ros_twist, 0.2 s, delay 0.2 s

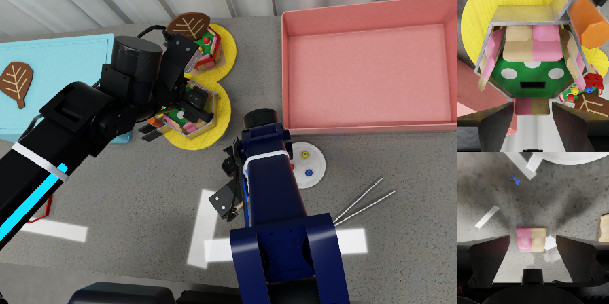R 326 -98 20, -31 37 -87, -78 -63 1, 59. L 518 -18 158, 41 -27 -87, 54 84 0, 44. Camera 322 -210 726, 13 21 -97, 3 -98 -21

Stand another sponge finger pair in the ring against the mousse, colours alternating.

right_twist: {linear: {x: -0.002, y: -0.003, z: -0.004}, angular: {x: 0.00, y: 0.00, z: 0.00}}
right_gripper: {position: 0.060}
left_twist: {linear: {x: 0.021, y: 0.137, z: 0.101}, angular: {x: 0.01, y: 0.01, z: 0.26}}
left_gripper: {position: 0.044}
